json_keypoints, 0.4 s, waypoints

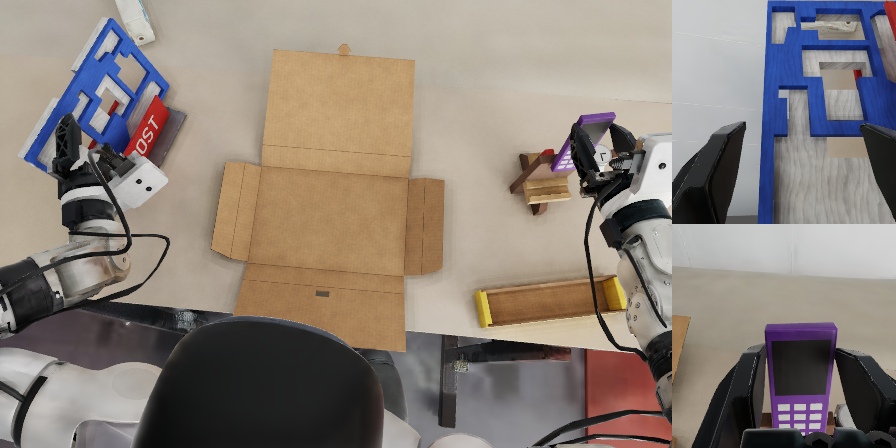R 397 -266 189, 93 29 -24, 29 -96 0, 40. L 302 344 134, 89 43 -14, -5 -21 -98, 65. Camera 83 -21 684, 29 6 -96, 19 -98 0
{"right": {"points": [285.2, -300.5, 217.8, 387.8, -237.8, 189.0, 405.3, -294.8, 188.9]}, "left": {"points": [195.2, 292.2, 150.5, 300.0, 334.9, 92.2, 304.3, 353.0, 175.3]}}

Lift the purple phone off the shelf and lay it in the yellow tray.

{"right": {"points": [279.6, -309.3, 251.0, 371.9, -239.8, 210.3, 393.5, -284.0, 213.7]}, "left": {"points": [195.2, 291.2, 149.1, 300.2, 334.7, 91.8, 303.8, 352.5, 174.9]}}
